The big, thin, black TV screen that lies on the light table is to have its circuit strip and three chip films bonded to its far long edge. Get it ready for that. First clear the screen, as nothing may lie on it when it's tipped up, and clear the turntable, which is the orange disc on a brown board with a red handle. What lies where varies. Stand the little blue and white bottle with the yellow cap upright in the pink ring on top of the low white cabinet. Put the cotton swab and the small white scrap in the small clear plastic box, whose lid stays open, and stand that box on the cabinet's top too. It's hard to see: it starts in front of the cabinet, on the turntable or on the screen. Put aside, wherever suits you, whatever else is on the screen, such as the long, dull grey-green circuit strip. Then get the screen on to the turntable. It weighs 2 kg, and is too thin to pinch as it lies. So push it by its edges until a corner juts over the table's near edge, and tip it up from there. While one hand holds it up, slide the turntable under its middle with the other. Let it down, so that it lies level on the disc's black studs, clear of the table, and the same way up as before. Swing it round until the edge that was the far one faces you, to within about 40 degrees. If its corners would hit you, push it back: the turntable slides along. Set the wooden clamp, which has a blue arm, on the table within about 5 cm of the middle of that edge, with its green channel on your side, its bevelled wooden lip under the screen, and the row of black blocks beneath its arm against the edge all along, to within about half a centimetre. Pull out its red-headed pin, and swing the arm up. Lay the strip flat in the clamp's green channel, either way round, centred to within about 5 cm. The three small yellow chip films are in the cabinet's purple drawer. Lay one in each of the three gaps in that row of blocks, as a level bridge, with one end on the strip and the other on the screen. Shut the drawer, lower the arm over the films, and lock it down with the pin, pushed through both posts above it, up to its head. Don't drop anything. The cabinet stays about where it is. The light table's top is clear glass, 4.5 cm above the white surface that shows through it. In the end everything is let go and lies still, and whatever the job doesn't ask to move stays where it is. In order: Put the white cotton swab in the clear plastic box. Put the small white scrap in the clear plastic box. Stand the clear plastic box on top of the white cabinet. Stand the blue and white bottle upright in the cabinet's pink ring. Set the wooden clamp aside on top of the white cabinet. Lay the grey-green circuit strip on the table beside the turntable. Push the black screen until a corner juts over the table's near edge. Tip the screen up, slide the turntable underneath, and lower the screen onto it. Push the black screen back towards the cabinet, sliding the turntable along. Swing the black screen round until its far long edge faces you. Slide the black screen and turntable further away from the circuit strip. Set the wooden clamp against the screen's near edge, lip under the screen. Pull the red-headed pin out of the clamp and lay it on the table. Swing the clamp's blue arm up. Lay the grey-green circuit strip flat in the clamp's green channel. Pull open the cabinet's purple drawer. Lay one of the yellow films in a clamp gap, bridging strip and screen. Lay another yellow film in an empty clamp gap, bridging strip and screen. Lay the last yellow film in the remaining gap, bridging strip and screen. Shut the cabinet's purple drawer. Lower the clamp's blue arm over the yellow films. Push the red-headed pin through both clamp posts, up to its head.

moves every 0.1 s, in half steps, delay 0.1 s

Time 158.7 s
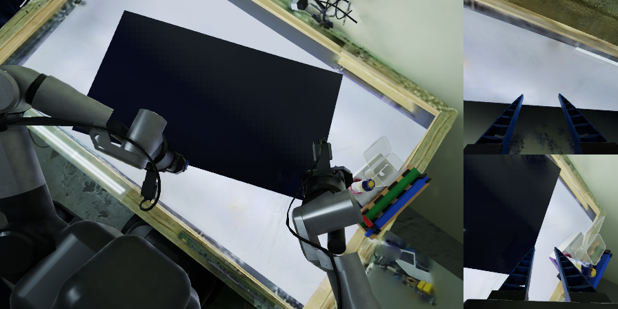C578 R574705283534582546592460504039e555634188 L460730289507600494405509529070e398632308

R506488486504508504500 L480502509506502506500
R508488477506512506500 L477500509506500506500
R511488474506516506500 L475500511504500507500
R510488476504514504500 L476500513504500507500
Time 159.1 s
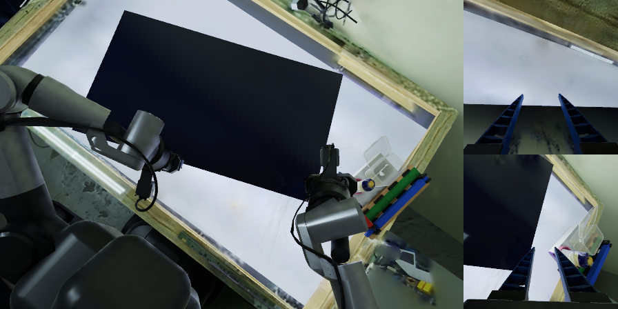C578 R576704279535582546593463495039e555634184 L456730291503600498404504529070e397632308

R508488480504512504500 L477502511506502506500
R511488480506514506500 L490500510
R513490479506514506500 L503500508
R514490477504514504500 L510500510
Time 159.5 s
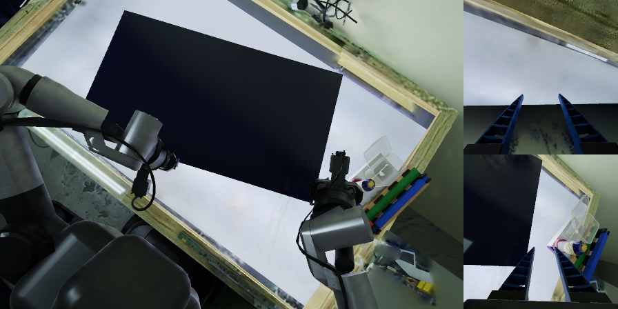C578 R578702274537582545593467484039e555633180 L453730293500600500404500530070e397631308

R513490479506514506500 L510500507
R513490482506512506500 L507500507
R514490480504512504500 L510500510
R515492482506514506500 L514500514
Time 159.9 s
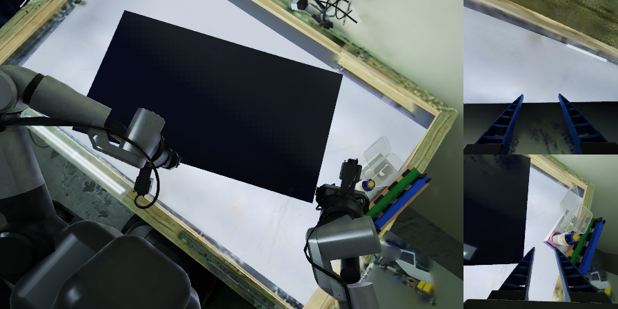C578 R582700269538582544592471474039e555633175 L454730294499600500405500530070e398631308

R517492480504514507500 L516498515
R517492480504514507500 L516498515
R518492482504514504500 L514498514
R520492483504514504500 L516498515
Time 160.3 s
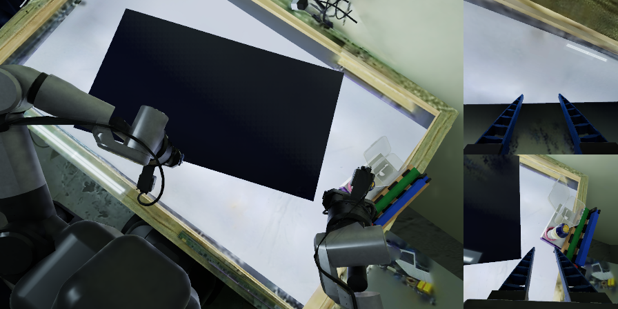C578 R585699265539582542590476463039e555633172 L456731296499600500405499530070e400632308

R523494483506514506500 L516496515
R523494483506516506500 L516496515
R521496482506516506500 L517498517
R521496482506514506500 L517498517
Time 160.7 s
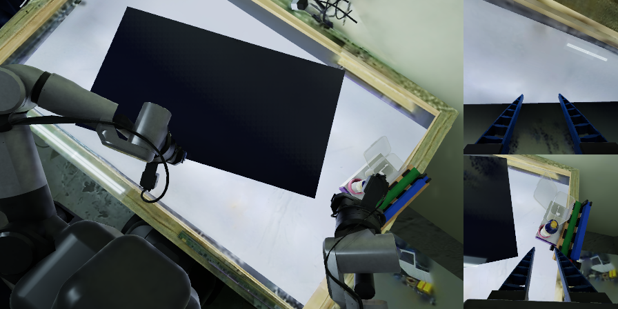C578 R589698262540582541586481453039e555633169 L458731297499600500405499530070e401632308

R524496481504514507500 L516498515
R524498484503514506500 L517498514
R525498483504514504500 L517498514
R524498481506514506500 L516496515
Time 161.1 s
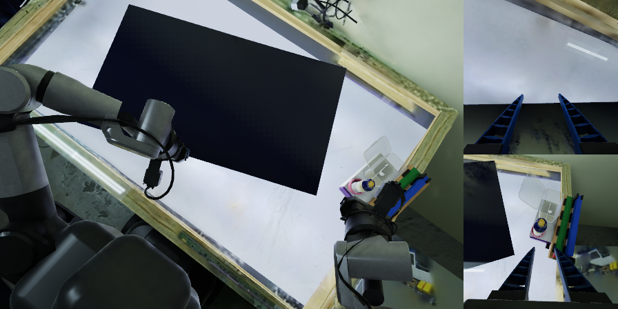C578 R594697258541582539582486444039e555634168 L460731299499600500404499530070e403632308

R524498481504514507500 L516496515
R517500489501510504500 L513498513
R517500489503510503500 L513498513
R521502487504512504500 L514498514
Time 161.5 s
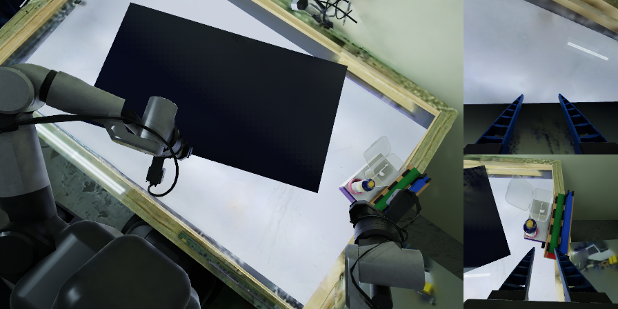C578 R598697255541583538577491437039e554634166 L462731301499600500404499530070e404633309

R527502484503514506500 L517496517
R525502483503514506500 L517496517
R524502484504512504500 L517498514
R516502490503508503500 L513498510
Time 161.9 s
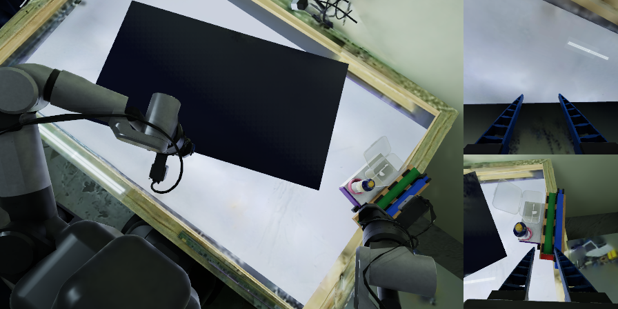C578 R603697252542583537571495430039e554634166 L464731303499600500404499530070e406633309

R517504494501506504500 L511498511
R523508497501506504500 L514498514
R528510500503508503500 L516498515
R528510500503508503500 L514496514
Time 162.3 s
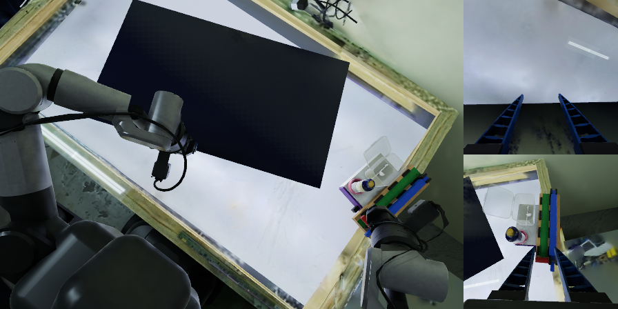C578 R608697251542583536568498426039e555635166 L465731304499600500404499530070e407634309

R527510498501506504500 L514496514
R520508500500504503500 L513498513
R520510506 L511498511
R520512511 L511498511
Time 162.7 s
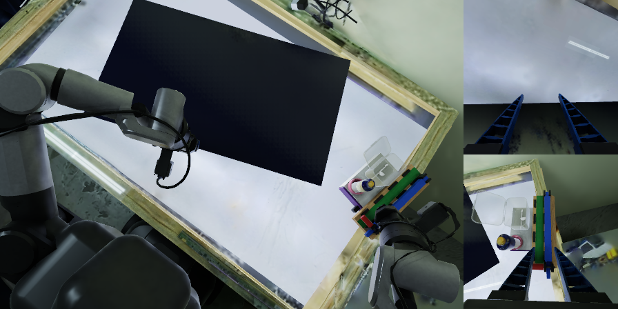C578 R613699251542584535565500424039e555635168 L467731306499600500404499530070e408634309

R521514510 L511498511
R518512510 L510498510
R516510507 L509496508
R513510507 L509496508
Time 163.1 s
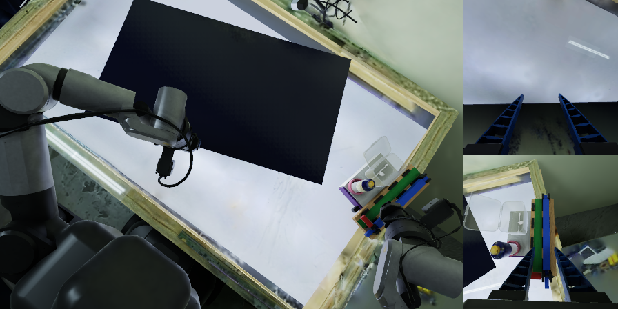C578 R617700253542584535565500424039e556636172 L468731306499600500404499530070e409634309

R513510507 L509498508
R511510508 L510498507
R510508507 L510498507
R509508506 L509496508
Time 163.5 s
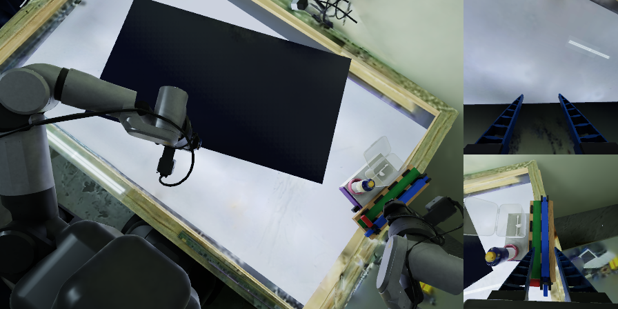C578 R620702254542584535565500424039e557637175 L468731307499600500404499530070e410634309

R509506506500502500500 L509496508
R509506506 L509498508
R506506506 L507498507
R507508504 L507498507
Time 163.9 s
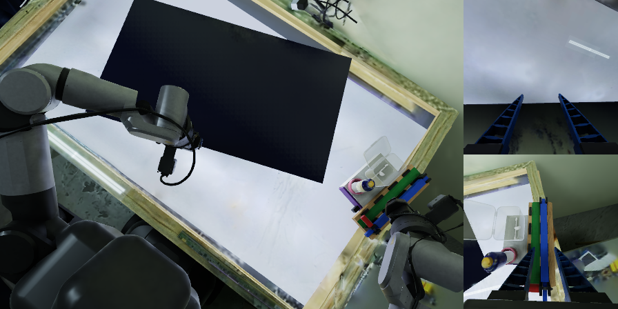C578 R622703255542584535564500423039e557638176 L469731307499600500404499530070e410635309

R504506504 L507498507
R503504503 L504498504
L499496501
L496496499
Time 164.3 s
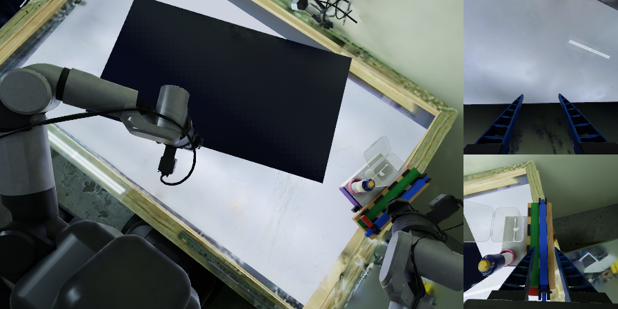C578 R623703255542584535564500423039e557638177 L469731307499600500405499530071e410635309

R497502503 L496498496
R497502503 L496500493
L494500494
L496498496
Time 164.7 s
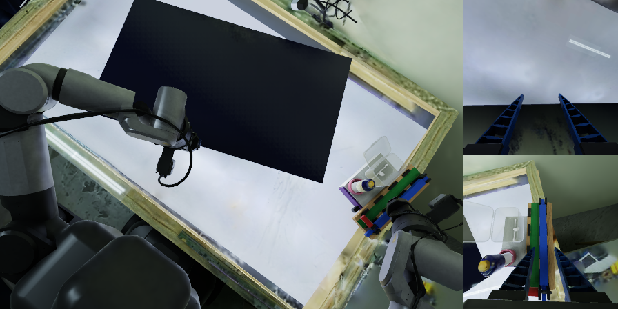C578 R623703255542584535564500423039e557638178 L468730307500600500405500530071e409634309

hold
hold
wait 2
R504508504 L499476501497498500500
R507514507 L499452501
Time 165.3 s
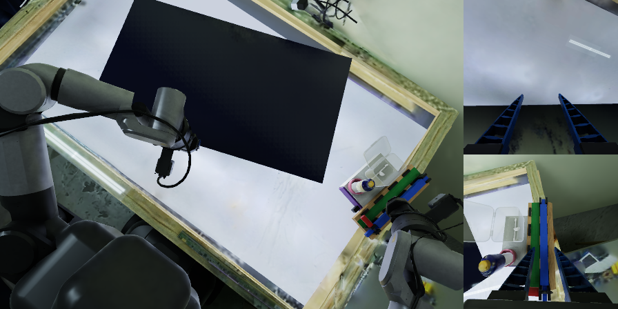C578 R623704255542584535564500423039e557638178 L467730306500600500404500530071e407634309

R511522508 L486446514490480493500
R514526508 L468452521480462489500
R513526507 L451462533474452486460
R511522506 L448470533473450485460
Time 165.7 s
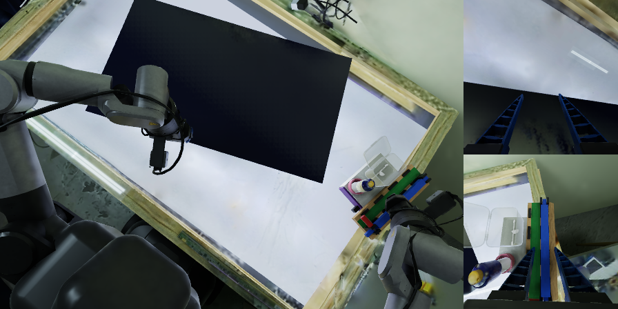C578 R625708258542584535564500423039e558640181 L462720309505599490401507510064e397632307

R510518507 L446474534472446486460
R510518507 L448474533470446485463
R509516506 L446474534470446485475
R510516504 L444474534472446486493
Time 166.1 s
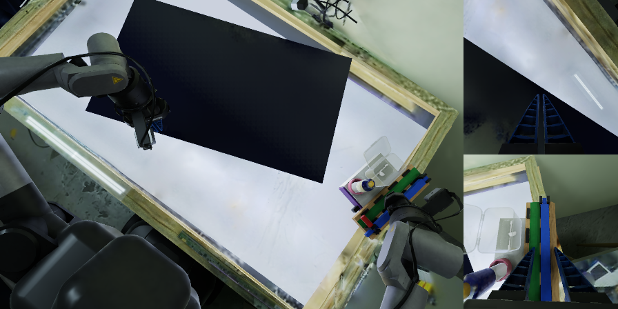C578 R627712259542584535564500423039e558642184 L452714315523594474406515469004e379634304

R507512504 L444474534472448486500
R506508503 L444474534470446487500
R503502503 L442476536470446487500
L442476536470446487500
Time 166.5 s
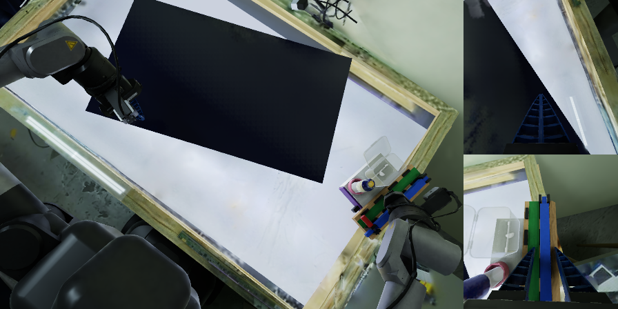C578 R628714260542584535564500423039e558644186 L441708322544584468427513433000e367636298

R500498500501500501460 L445478533473448487500
R500498500501500501460 L449478531474452489500
R503498500500500500475 L461484523480464492500
R503498500500500500483 L470490519486474494500
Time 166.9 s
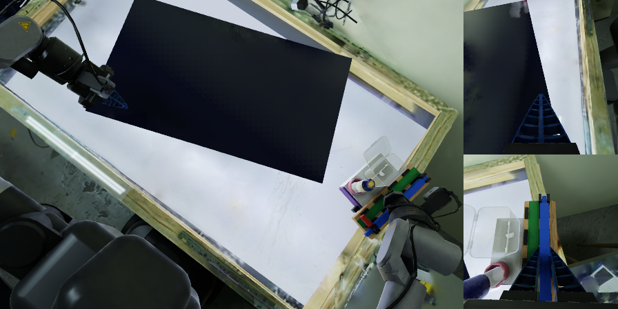C578 R628714260542584535564500423018e558644186 L431702328562573472455503411000e359636292

R501498499501500499483 L486496509493488496500
R501498499501500499483 L493500504
hold
hold
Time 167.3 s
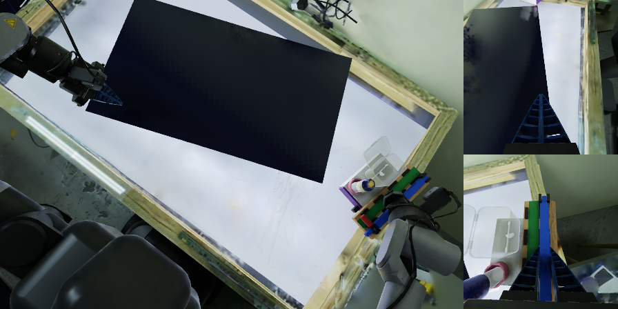C578 R628714260542584535564500423018e558644186 L428701329566570474463500407000e357637290

hold
hold
hold
hold
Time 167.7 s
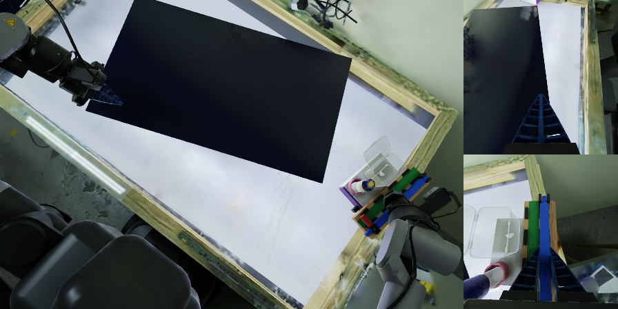C578 R628714260542584535564500423018e558644186 L428701329566570474463500407000e357637290

hold
R501484499
R501470499
R503432500
R503400500
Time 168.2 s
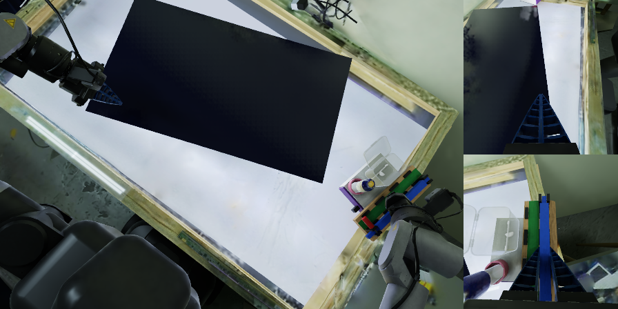C578 R628711258541584534564499423018e558642185 L428702329566570474463500407000e357637290

R487384496504498499490
R469386492504496499490
R442406496504486499490
R422422502504478499490
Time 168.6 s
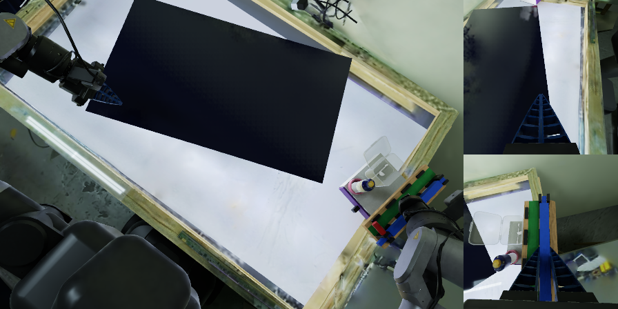C578 R623692256540584536566500425018e556636180 L428702329566570474463500407000e357637290

R400456510501466499490
R388478519503456500490
R380494522503452500490
R383492522501454499490
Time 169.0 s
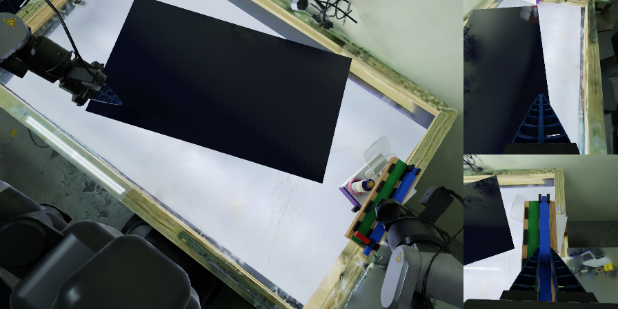C578 R603685257530584545583500445018e554633169 L428702329566570474463500407000e357637290

R380492522501454499490
R380492522503454500490
R384498523503454500490
R384500526503454500490
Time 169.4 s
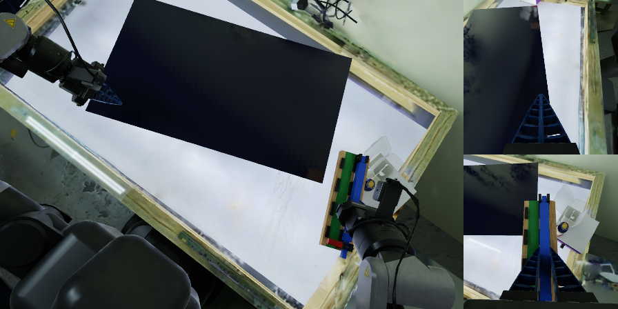C578 R578686261513584552597501475018e553632163 L428702329566570474463500407000e357637290

R386506530501454499490
R386512533501454499490
R384520537501452501490
R388526539501450501490
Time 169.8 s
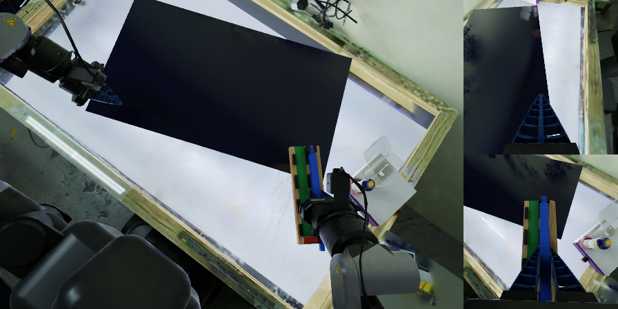C578 R555688267495584554600500509018e554632165 L428702329566570474463500407000e357637290

R391530542500452500490
R390532543500452500490
R387532543500450500490
R388532542500452500490
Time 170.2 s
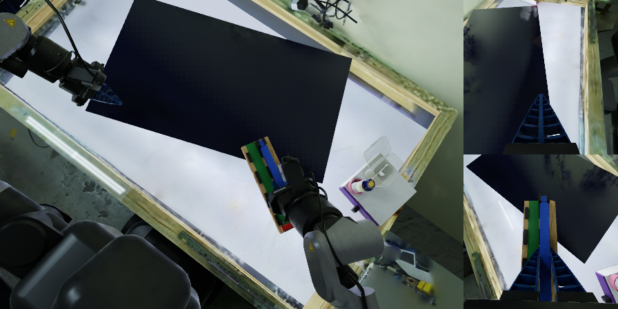C578 R533694275476584549590500543018e555633176 L428702329566570474463500407000e357637290

R390530543501452501490
R390530543501452501490
R390532543500452503490
R388530542499452501490
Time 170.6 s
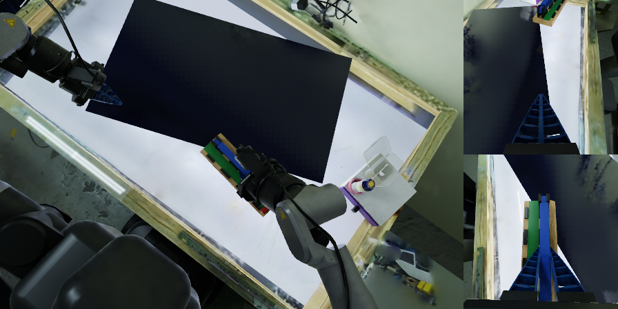C578 R511701283461584538569500572018e554637194 L428702329566570474463500407000e357637290

R388532542499452501490
R387530543501452501490
R404538534499460501490
R421542529499468501490
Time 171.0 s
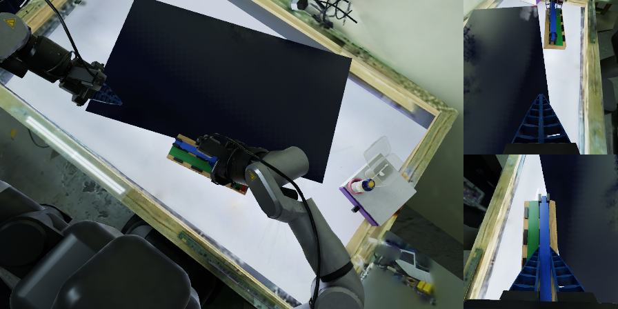C578 R489709291450584523541500591018e548643214 L428702329566570474463500407000e357637290

R456544516499482501490
R482544504
R499526501
R496510499
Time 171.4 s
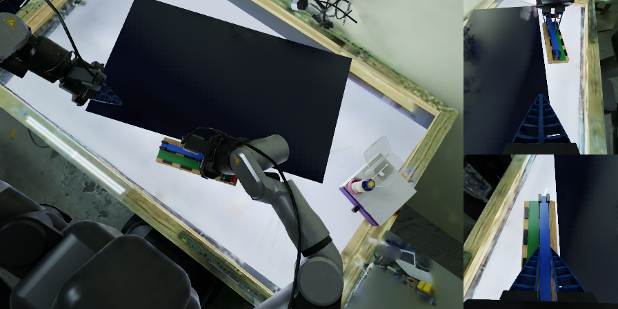C578 R482717294448584516530500595018e543648223 L428702329566570474463500407000e357637290

R496498501
R496498501
R496498501
R496498501
R496498501
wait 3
R499514501
R499528501
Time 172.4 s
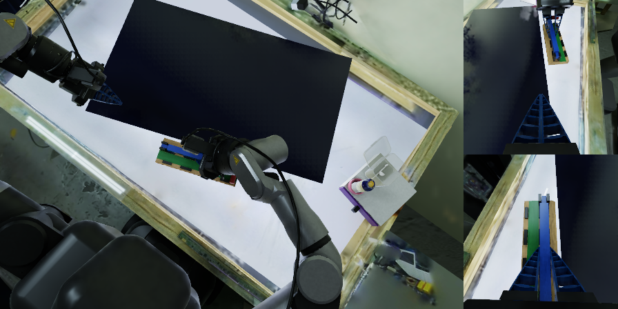C578 R481718294448584516530500595018e543650223 L428702329566570474463500407000e357637290

R500542497
R501542496
R504526507
R507512516
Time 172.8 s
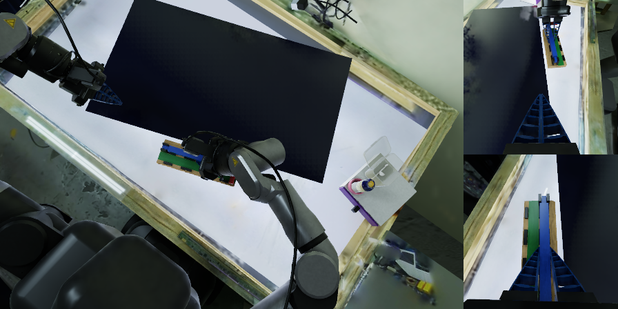C578 R481724295448584516530500595018e543652224 L428702329566570474463500407000e357637290

R507504521
R507502521
R507502521
R506502517
